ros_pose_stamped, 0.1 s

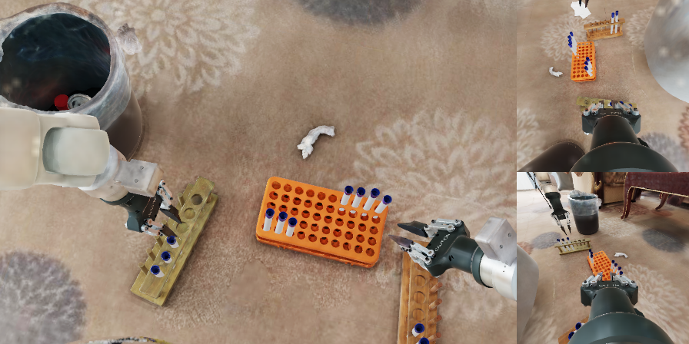R 451 -137 207, 28 65 -71, 92 -39 1, 24. L 359 223 156, 3 -36 -93, -100 -2 -2, 24. Camera 87 -15 1212, 36 12 -92, 31 -95 0
right_pose: {position: {x: 0.4505, y: -0.1367, z: 0.2067}, orientation: {x: -0.770, y: -0.512, z: -0.318, w: 0.208}}
right_gripper: {position: 0.0241}
left_pose: {position: {x: 0.3592, y: 0.2233, z: 0.1561}, orientation: {x: 0.701, y: -0.689, z: 0.140, w: 0.121}}
left_gripper: {position: 0.0241}

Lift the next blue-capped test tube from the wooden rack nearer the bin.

right_pose: {position: {x: 0.4505, y: -0.1368, z: 0.2066}, orientation: {x: -0.770, y: -0.513, z: -0.319, w: 0.208}}
right_gripper: {position: 0.0252}
left_pose: {position: {x: 0.3522, y: 0.2304, z: 0.1539}, orientation: {x: 0.699, y: -0.692, z: 0.133, w: 0.122}}
left_gripper: {position: 0.0252}
